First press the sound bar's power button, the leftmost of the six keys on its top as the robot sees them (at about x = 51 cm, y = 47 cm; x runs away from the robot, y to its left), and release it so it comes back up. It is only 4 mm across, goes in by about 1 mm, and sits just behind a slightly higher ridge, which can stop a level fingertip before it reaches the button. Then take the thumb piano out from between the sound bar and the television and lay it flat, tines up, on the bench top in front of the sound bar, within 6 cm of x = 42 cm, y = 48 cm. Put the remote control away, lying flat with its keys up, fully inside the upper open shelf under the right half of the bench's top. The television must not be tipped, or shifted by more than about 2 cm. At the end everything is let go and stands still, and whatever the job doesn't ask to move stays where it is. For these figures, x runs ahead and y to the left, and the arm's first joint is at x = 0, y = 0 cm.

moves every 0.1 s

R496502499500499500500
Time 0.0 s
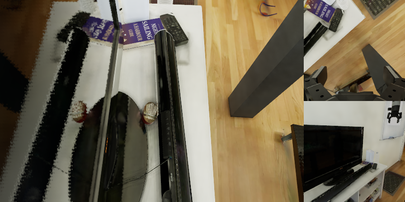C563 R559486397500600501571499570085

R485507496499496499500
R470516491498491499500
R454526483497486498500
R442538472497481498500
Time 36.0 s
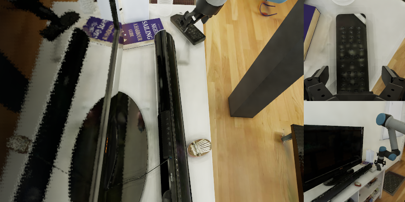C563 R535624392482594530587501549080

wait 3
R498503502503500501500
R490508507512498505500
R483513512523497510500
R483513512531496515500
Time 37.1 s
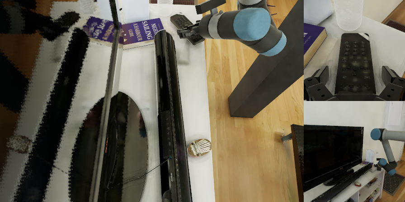C563 R531629396459562567585499552080

hold
hold
hold
hold
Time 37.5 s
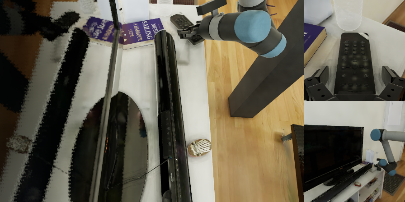C563 R532629396459561568585500552080

R499499500500500500460
R499499500500500500460
R499499500500500500460
R500499500500500500471
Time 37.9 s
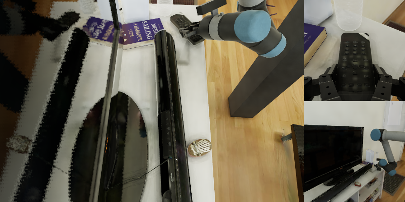C563 R531629396459561568585500552052

R500499500500500500483
R500498500500500500483
R501493500500500500483
R503487500
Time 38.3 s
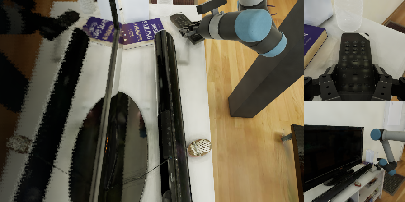C563 R532627396459561568585500552052

R504484500
R504483500
R504483500
R504483499
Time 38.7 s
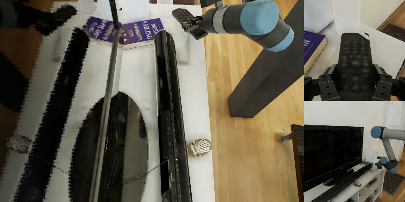C563 R533621396459561568585499552052

R502490499
R501496500
hold
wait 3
R505501494
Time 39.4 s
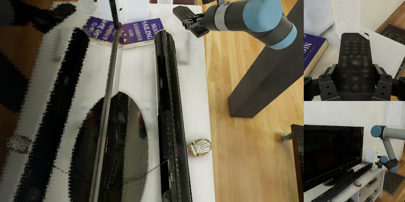C563 R533619396459561567585500552052

R517504478499499499490
R535508458499498497490
R552510445500496496490
R564508443501495496490
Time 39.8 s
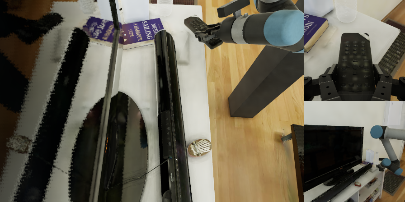C563 R546622381459563566584498555052

R569504450502495497490
R566500461503495498490
R554498474504495500490
R536498485504496500490
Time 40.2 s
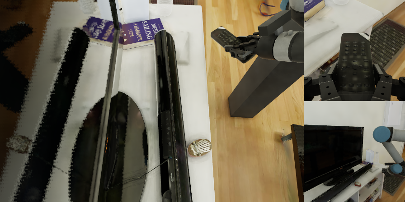C563 R566622369456562565580495559052

R517499494
R505500499
hold
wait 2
R500516492500497500490
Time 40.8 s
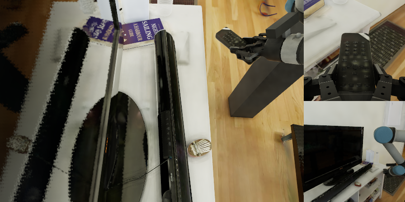C563 R570622367455560566579493561052

R503552473500489500490
R509584457500482500490
R512579461500483500490
R509543479500491500490
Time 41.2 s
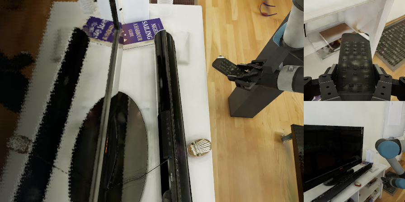C563 R573646355444560557567493574052

R503512494
hold
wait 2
R498504498
R492514496499499499490
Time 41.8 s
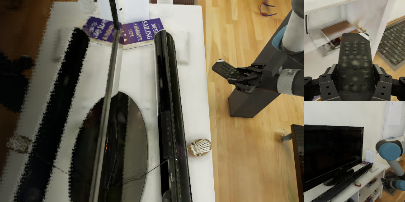C563 R573648354443560556567493574052

R483528492497498498490
R473541488496496496490
R464551485496495496490
R456558483496493496490
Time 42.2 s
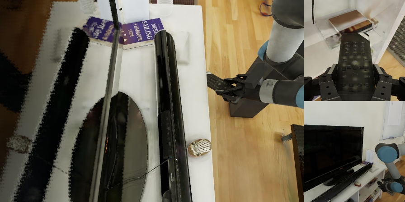C563 R563663349443565550562494578052

R449562483495492497490
R443562484495490498490
R438559487496489499490
R436554490497488501490
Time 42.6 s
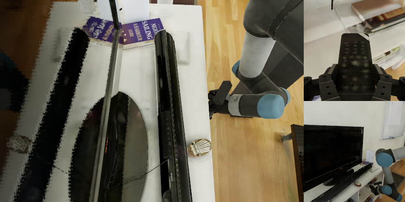C563 R545682343440569541554497584052

R435547494498488502490
R437539498499488503490
R440531502500488504490
R446523504501489505490
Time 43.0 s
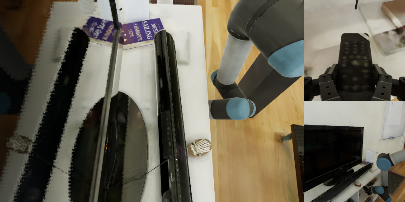C563 R519698341431567528538501592052

R454517506502490505490
R463511507503492505490
R473507507503493504490
R483504505502496503490
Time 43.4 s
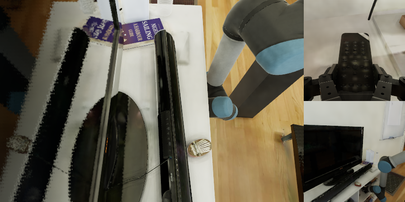C563 R507701342425562523529500596052

R493502503
R498501501
hold
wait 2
R500504501
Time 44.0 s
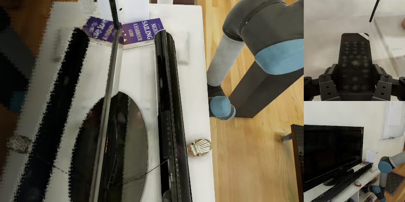C563 R505702343424561522528500596052

R500509501
R500511501
R501508501
R501503501
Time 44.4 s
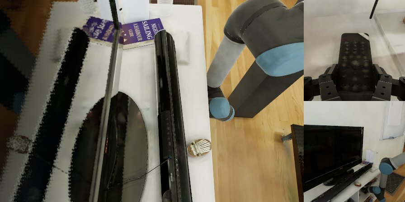C563 R505705343424561522528500596052

hold
hold
hold
R499500500500500500520
R500500500500500500520
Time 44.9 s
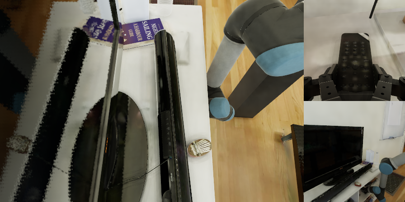C563 R505705343424561522528500596056

R500500500500500500520
R500500500500500500512
hold
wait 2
R504497498
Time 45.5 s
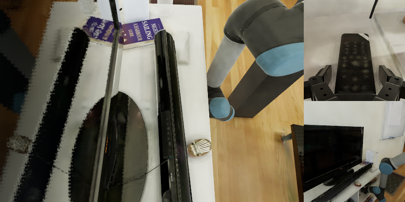C563 R505705343424561522528500596071

R515489494
R528479490
R536470487
R535468488
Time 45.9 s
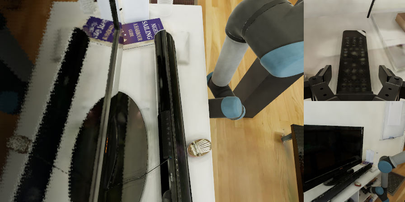C563 R516698340424561523528499596071

R525474491
R511486495
R502495497
R499498498
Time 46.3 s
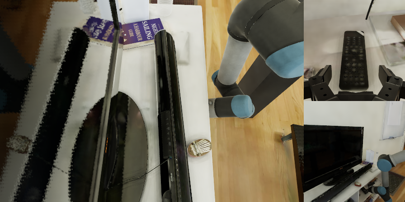C563 R520693339424561523528499596071

R499498499
R499498499
hold
hold
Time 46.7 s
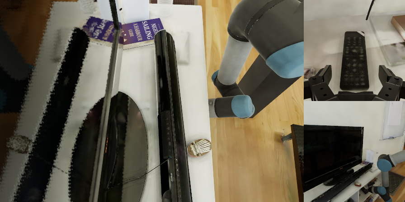C563 R520693339424561522528499596071

hold
hold
hold
hold
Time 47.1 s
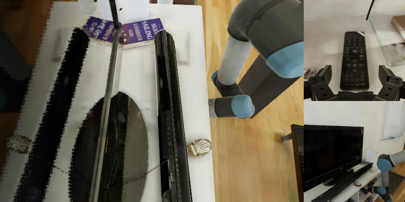C563 R520693339424561522528500596071

hold
hold
hold
hold
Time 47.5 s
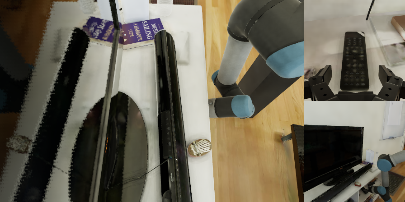C563 R520693339424561522528500596071

done
